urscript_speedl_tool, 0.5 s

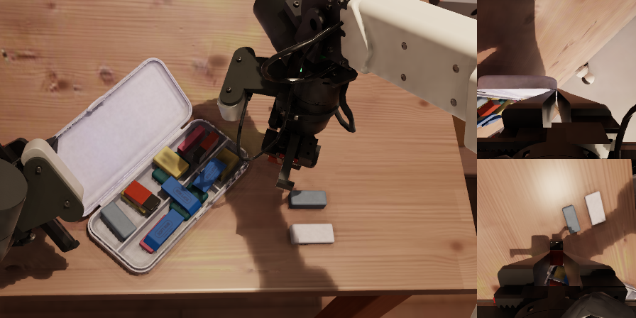R 153 638 348, 1 100 -1, -28 0 -96, 19. L -114 622 327, 23 45 86, -60 -63 49, 2. Camera 696, 13 88 46, 99 -15 0

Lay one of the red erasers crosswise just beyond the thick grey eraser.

speedl(in_tool([0.051, -0.003, 0.049, 0.01, -0.01, -0.56]), a=5) # right
rq_move(236) # right
speedl(in_tool([0.000, 0.000, 0.000, 0.00, 0.00, 0.00]), a=5) # left
rq_move(255) # left
